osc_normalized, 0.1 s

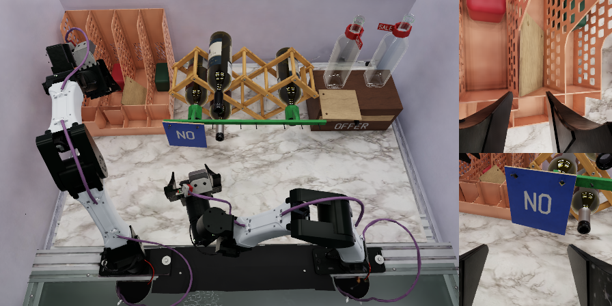R 198 143 187, 96 26 10, 26 -96 0, 85. L 507 410 162, 74 -22 -64, 3 -93 36, 36. Camera -170 42 941, 49 -1 -87, -1 -100 0

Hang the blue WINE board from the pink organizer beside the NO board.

[0.000, 0.000, 0.000, 0.000, 0.000, 0.000, -0.99, 0.014, -0.003, -0.021, 0.000, 0.000, 0.000, 0.16]
